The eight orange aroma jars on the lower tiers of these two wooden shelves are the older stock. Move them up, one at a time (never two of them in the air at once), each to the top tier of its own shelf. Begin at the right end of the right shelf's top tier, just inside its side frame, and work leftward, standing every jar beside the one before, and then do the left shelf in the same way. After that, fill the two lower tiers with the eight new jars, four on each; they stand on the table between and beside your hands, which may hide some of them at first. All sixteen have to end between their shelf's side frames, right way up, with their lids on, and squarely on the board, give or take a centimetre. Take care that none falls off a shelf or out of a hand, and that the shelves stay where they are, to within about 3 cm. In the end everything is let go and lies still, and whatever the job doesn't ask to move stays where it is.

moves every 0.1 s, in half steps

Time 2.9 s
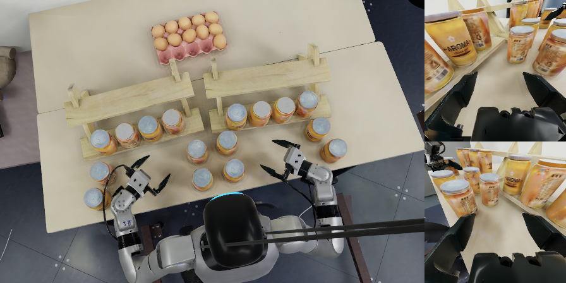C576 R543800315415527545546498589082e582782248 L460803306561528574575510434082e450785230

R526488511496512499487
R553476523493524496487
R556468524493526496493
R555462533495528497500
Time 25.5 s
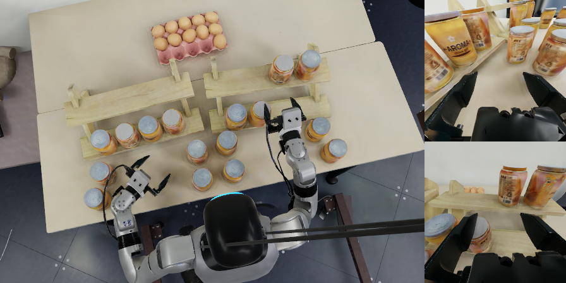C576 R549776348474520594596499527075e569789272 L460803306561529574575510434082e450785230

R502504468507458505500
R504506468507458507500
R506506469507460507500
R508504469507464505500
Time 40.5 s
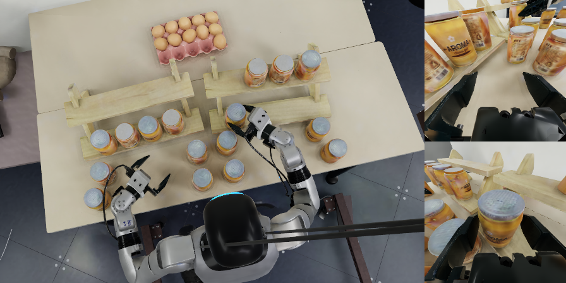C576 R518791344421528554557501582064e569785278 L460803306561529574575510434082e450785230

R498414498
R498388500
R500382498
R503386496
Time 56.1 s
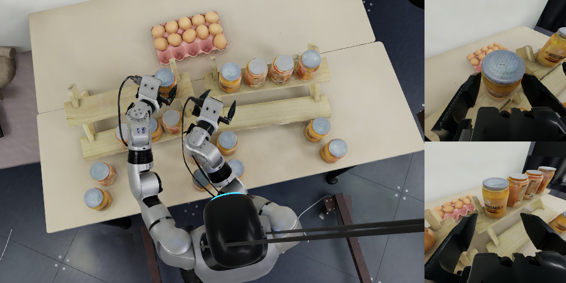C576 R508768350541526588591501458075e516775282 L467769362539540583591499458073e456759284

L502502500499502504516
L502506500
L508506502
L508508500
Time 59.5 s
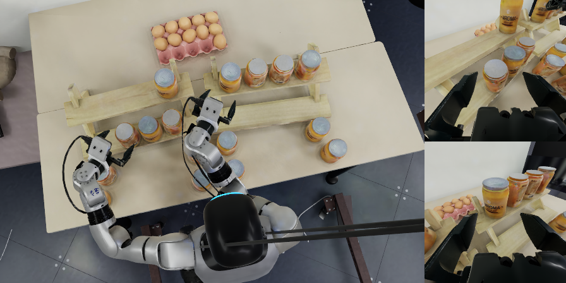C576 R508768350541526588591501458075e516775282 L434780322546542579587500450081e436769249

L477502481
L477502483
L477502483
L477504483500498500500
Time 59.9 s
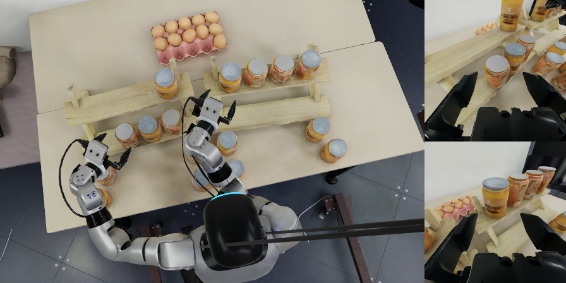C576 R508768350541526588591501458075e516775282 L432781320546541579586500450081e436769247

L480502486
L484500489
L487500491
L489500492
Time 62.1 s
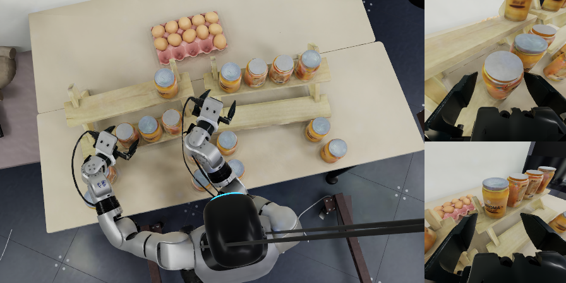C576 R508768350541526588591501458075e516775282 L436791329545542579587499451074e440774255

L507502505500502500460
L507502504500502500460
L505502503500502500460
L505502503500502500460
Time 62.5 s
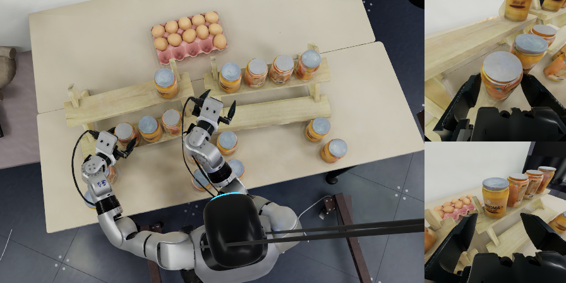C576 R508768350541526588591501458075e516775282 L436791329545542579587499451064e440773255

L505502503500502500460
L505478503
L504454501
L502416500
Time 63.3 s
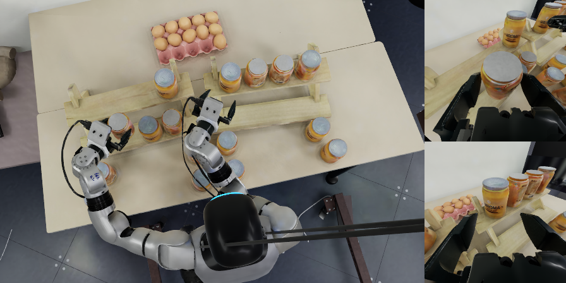C576 R508768350541526588591501458075e516775282 L436769330543543579587501452064e436763258

L503464496
L505492497
L502490498
L502490500
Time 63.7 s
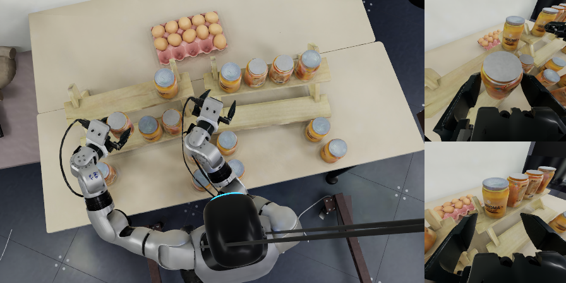C576 R508768350541526588591501458075e516775282 L436768329544543579587499452064e436762258

L502488500
L502490500
L500492500
L500494500
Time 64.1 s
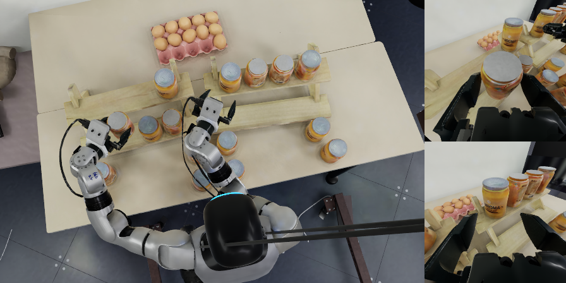C576 R508768350541526588591501458075e516775282 L436767329545542579587500451064e436761258

L500494500
L500496500
hold
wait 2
L511492527500498500490
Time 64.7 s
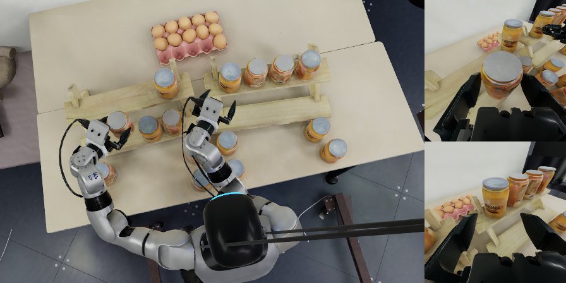C576 R508768350541526588591501458075e516775282 L437766330545541579587500451064e436761259

L524484552500494500490
L525490558496492499490
L523518560492490500490
L524526566491490502490
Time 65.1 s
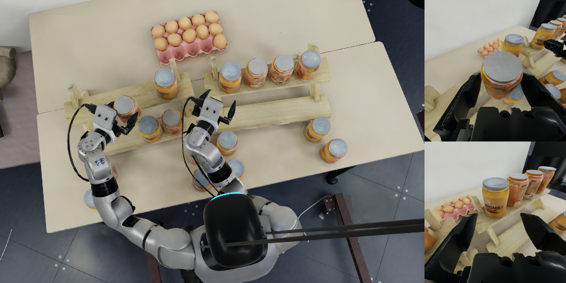C576 R508768350541526588591501458075e516775282 L443762341544539581588499453064e439759268

L528528565493492503490
L521526559495492505490
L518524553497494505490
L516520544497494505490
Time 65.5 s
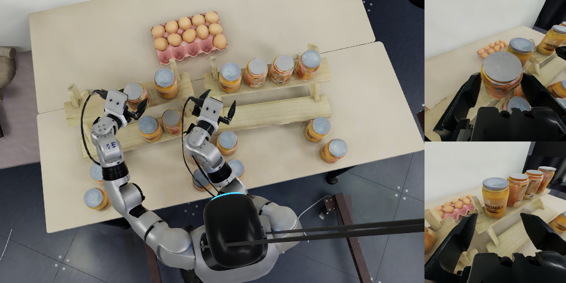C576 R508768350541526588591501458075e516775282 L447765351541540582590498456064e445757276

L513518535497496505490
L512516531
L511512527
L509510516
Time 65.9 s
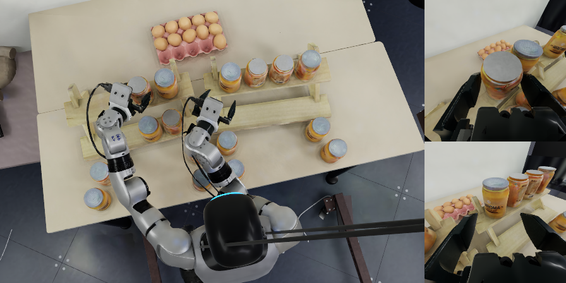C576 R508768350541526588591501458075e516775282 L449766355540541582590498457064e448756280

L504512509
L505514505
L507518504
L507520504
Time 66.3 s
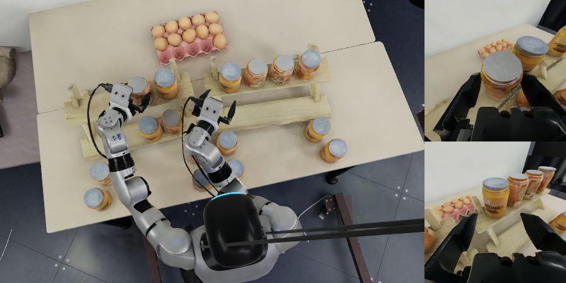C576 R508768350541526588591501458075e516775282 L449768356539542582591498458064e449757280

L506510501501502504520
L502502500502500502520
L502502500500500502515
L500510500
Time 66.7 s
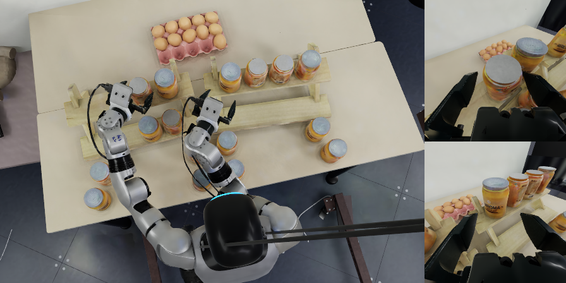C576 R508768350541526588591501458075e516775282 L448768356538540583591500458081e448757279

L502514500
L502512500
L504510501
L504508501
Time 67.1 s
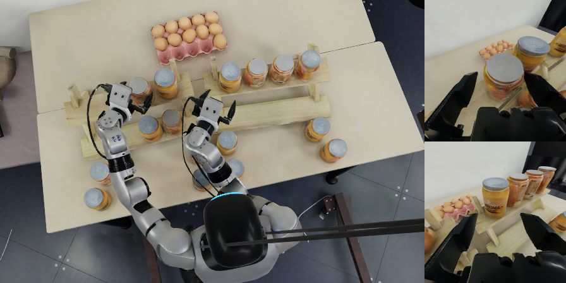C576 R508768350541526588591501458075e516775282 L448768356538540583591499459081e448757280

L506506499
L504506499
L502504500
L500506500
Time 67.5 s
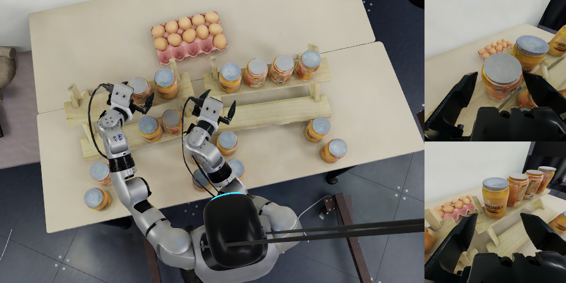C576 R508768350541526588591501458075e516775282 L449769356539541583591499458081e449757280

L500504500
hold
hold
hold
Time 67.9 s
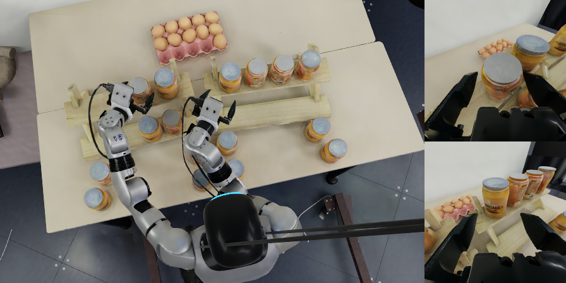C576 R508768350541526588591501458075e516775282 L449769356538541583591499458081e449757280

hold
L487498473
L474496446
L473486440
L490490437507508497500
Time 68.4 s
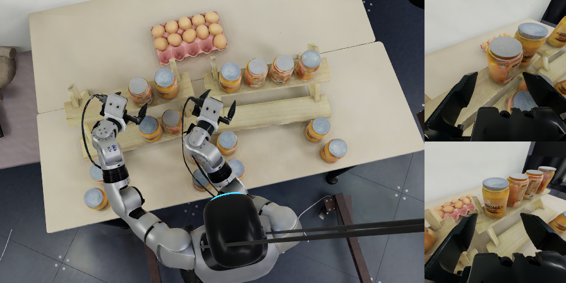C576 R508768350541526588591501458075e516775282 L444771347537544582591501459081e443761272

L499504433507512495500
L501504443509510496500
L509502447513514495500
L509512447513516495500
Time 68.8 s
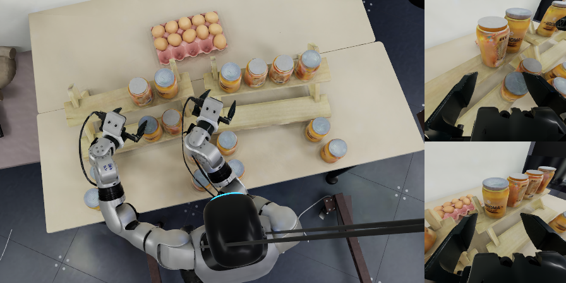C576 R508768350541526588591501458075e516775282 L444776336543542580588499453081e440768263

L508514449513516495500
L506496469511510496500
L503496474509506498500
L501502474507506497500
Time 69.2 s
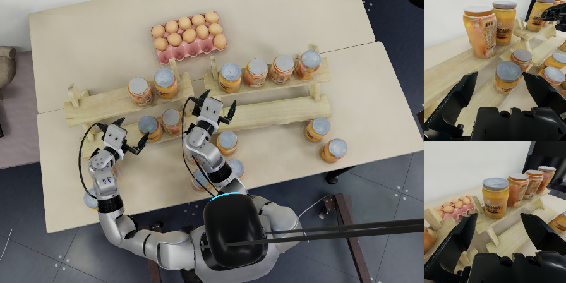C576 R508768350541526588591501458075e516775282 L445779330549538578585500447081e439772255

L500508471507506497500
L500502478507504497500
L502500482505504497500
L501500484505504497500
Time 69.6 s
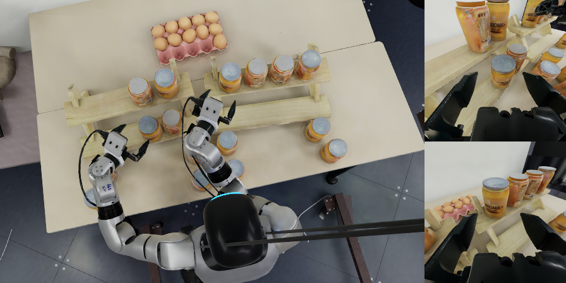C576 R508768350541526588591501458075e516775282 L446781326551537578584500445081e439774252

L499502485505502497500
L499502485505502497500
L499502485
L498500487
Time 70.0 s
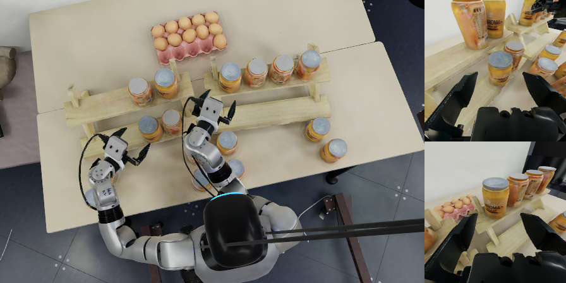C576 R508768350541526588591501458075e516775282 L446782324553535577583501444081e439775249

L497496493
L496494497
L496496497
L496496497
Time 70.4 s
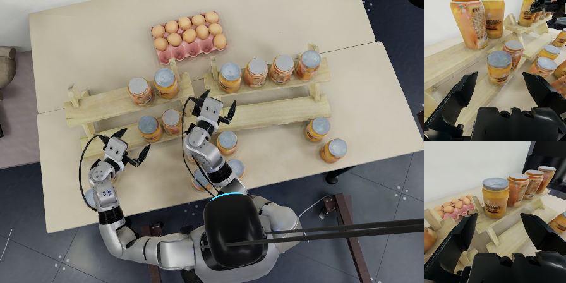C576 R508768350541526588591501458075e516775282 L446782323553535577582501443081e439775248

L496496497
L496498497
hold
hold
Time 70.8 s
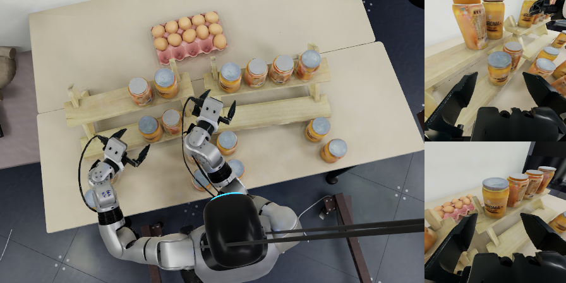C576 R508768350541526588591501458075e516775282 L446782323553534578582500443081e439775248

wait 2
L514516521
L527532540500502498500
L534544552
L529552549
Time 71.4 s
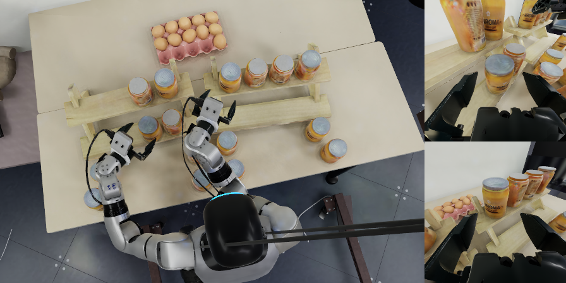C576 R508768350541526588591501458075e516775282 L450785328555531577582498442081e441777252

L523542537
L517532526
L511520516
L510512512
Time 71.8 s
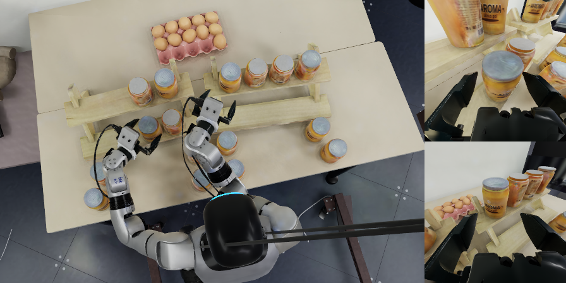C576 R508768350541526588591501458075e516775282 L453791333555532577582498443081e444779257

L507506507499500504460
L505502505499500504460
L505502503500500502460
L505502503500500502460
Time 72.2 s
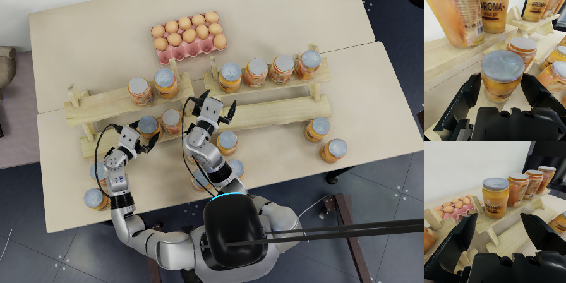C576 R508768350541526588591501458075e516775282 L454791334554533577582498443064e444779257

L505502503502500502460
L504502503500502502460
L504476503
L502452500
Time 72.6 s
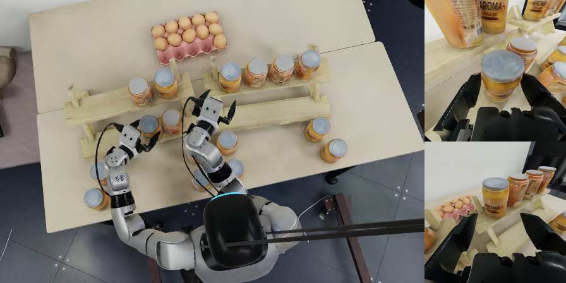C576 R508768350541526588591501458075e516775282 L454791334554535577582499443064e444778258

L500416498
L502388500507500497490
L504376501507500497490
L504380499
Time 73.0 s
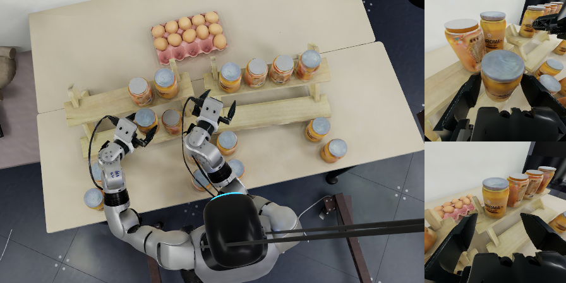C576 R508768350541526588591501458075e516775282 L454773335553535577582500443064e441772261

L503422496
L501464494
L503490496
L500486498
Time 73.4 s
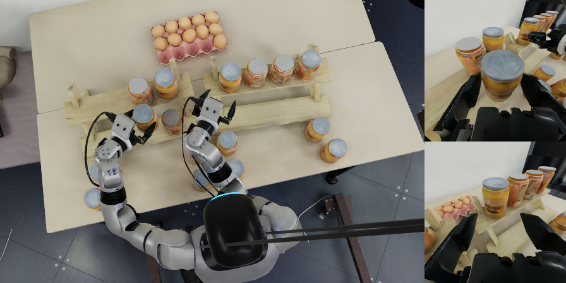C576 R508768350541526588591501458075e516775282 L454768334553536577583499444064e440768263

L500486500
L500486500
L500488500
L500490500
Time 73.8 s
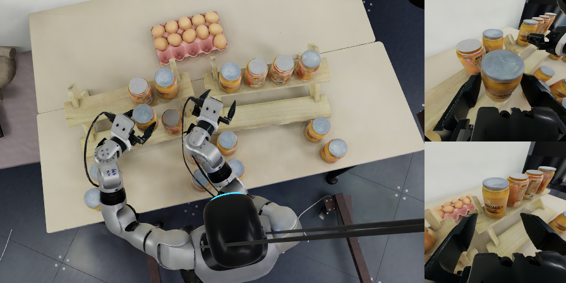C576 R508768350541526588591501458075e516775282 L454767334553535577582499443064e439768263

L500494500
hold
hold
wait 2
L469500500500498500490
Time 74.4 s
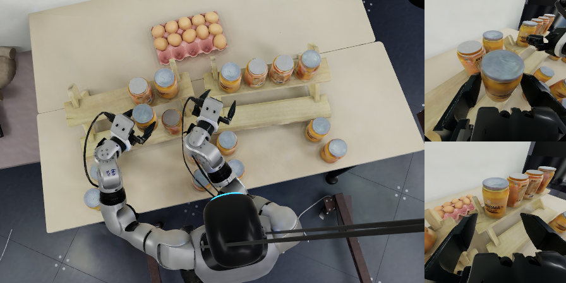C576 R508768350541526588591501458075e516775282 L454766334553534577582500443064e439767263

L439500498500494500490
L427502500500492502490
L431504517498480502490
L434504536500466502490
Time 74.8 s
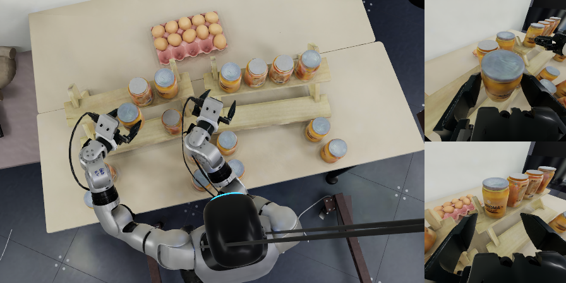C576 R508768350541526588591501458075e516775282 L443764336548532581586500449064e438764263

L435510548498458502490
L438516553496458499490
L458516536494472501490
L467520534494474501490
